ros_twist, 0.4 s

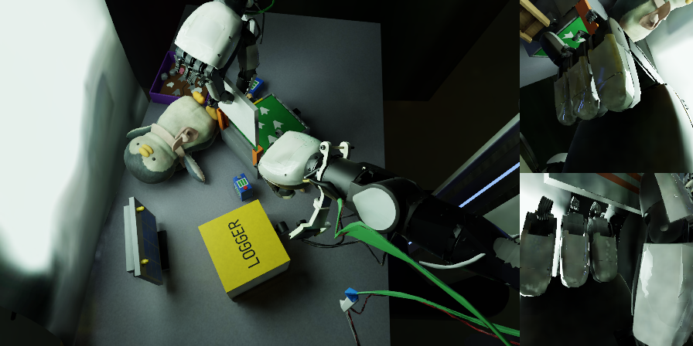R 510 -6 219, -46 54 -71, -77 -64 1, 8, tips 42 90 66, 45 56 70, 24 75 5, 38 73 -10, 51 70 -25. L 380 103 125, -40 -53 -75, 84 -53 -8, 35, tips 34 -99 76, 37 -39 78, 22 -73 12, 37 -72 -1, 51 -71 -14. Camera 461 380 678, 1 -46 -89, -100 -2 0

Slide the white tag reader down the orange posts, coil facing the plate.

right_twist: {linear: {x: 0.000, y: 0.000, z: 0.000}, angular: {x: 0.00, y: 0.00, z: 0.00}}
right_gripper: {position: 0.000}
right_thumb: {thumb_x: 0.000, thumb_y: 0.000, thumb_z: 0.000}
right_index: {index_x: 0.000, index_y: 0.000, index_z: 0.000}
right_middle: {middle_x: 0.000, middle_y: 0.000, middle_z: 0.000}
right_ring: {ring_x: 0.000, ring_y: 0.000, ring_z: 0.000}
right_little: {little_x: 0.000, little_y: 0.000, little_z: 0.000}
left_twist: {linear: {x: -0.001, y: 0.042, z: -0.041}, angular: {x: 0.33, y: -0.46, z: -0.41}}
left_gripper: {position: 0.044}
left_thumb: {thumb_x: 0.000, thumb_y: -0.003, thumb_z: 0.001}
left_index: {index_x: 0.000, index_y: 0.003, index_z: 0.001}
left_middle: {middle_x: 0.000, middle_y: 0.000, middle_z: 0.000}
left_ring: {ring_x: 0.000, ring_y: 0.000, ring_z: 0.000}
left_little: {little_x: 0.000, little_y: 0.000, little_z: 0.000}
